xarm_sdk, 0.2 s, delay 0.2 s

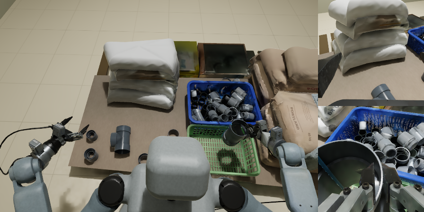R 395 -441 368, 76 27 -59, 35 -94 2, 10. L 307 443 524, 88 -39 -28, -40 -92 1, 101. Camera -91 39 1337, 52 2 -85, 4 -100 0
right.set_servo_cartesian([395.1, -441.4, 368.1, 178.3, -53.5, 22.0])
right.set_gripper_position(86)
left.set_servo_cartesian([306.9, 443.0, 524.2, 177.0, -73.8, -20.6])
left.set_gripper_position(850)

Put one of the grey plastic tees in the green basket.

right.set_servo_cartesian([384.9, -458.1, 265.9, 178.4, -52.4, 18.4])
right.set_gripper_position(3)
